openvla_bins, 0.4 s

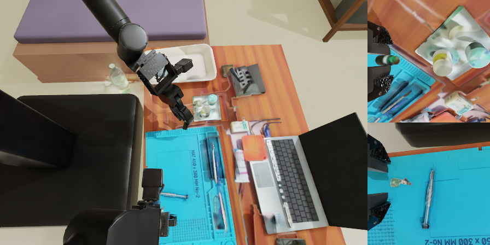R -76 308 580, 1 40 92, 100 0 -1, 34. L 8 -11 714, 41 63 66, 64 32 -70, 18. Camera 714, 0 -39 -92

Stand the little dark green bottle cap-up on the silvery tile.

128 128 128 128 128 128 109 137 112 132 166 169 140 14
